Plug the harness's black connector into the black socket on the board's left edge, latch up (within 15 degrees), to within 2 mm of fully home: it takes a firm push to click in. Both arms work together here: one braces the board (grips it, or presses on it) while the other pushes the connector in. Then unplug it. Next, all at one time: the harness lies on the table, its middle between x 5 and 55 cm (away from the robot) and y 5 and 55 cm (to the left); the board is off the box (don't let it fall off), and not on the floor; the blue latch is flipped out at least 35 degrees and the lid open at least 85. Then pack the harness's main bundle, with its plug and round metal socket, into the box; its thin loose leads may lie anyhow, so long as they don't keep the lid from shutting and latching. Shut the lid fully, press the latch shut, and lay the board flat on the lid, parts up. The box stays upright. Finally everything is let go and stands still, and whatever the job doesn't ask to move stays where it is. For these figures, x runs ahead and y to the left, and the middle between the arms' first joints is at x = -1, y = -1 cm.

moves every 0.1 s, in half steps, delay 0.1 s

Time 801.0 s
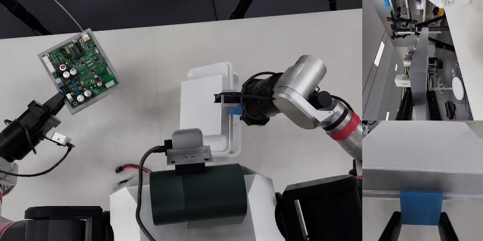C581 R541753297466594500501501600048e608701253 L423748306571500570500600500016e402701223

R437444504502498522500
R462470502501498514500
R472482503501500510500e508480519
R470482503501500510500e512472523
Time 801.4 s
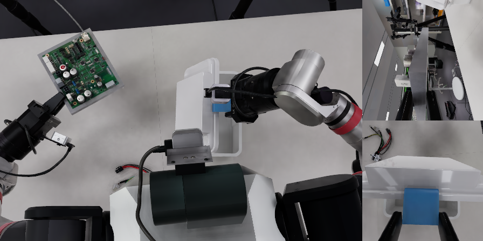C581 R530743297452588500501500600048e609697258 L423748306571500570500600500016e402701223

R472482503501500510500
R472482501501500510500
R470480501501500510500e503486516
R470480501501500510500e502482520
